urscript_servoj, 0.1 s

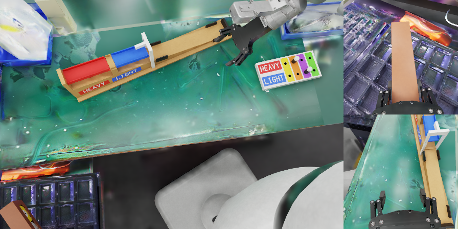R joints 85 72 -97 -97 51 15 56, 418 -192 177, 13 70 -71, 98 -18 0, 70. L joints -54 92 134 -89 -94 -41 1, 243 571 -33, 76 13 -63, 13 -99 -5, 47. Camera 192 124 948, 19 -12 -97, -53 -85 0
servoj([1.4815, 1.2644, -1.6900, -1.6959, 0.8946, 0.2651, 0.9708]) # right
rq_move(3) # right
servoj([-0.9343, 1.6087, 2.3325, -1.5503, -1.6358, -0.7102, 0.0149]) # left
rq_move(84) # left

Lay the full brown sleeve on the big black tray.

rq_move(1) # right
servoj([-0.9221, 1.5780, 2.3491, -1.5382, -1.6641, -0.7288, 0.0306]) # left
rq_move(160) # left
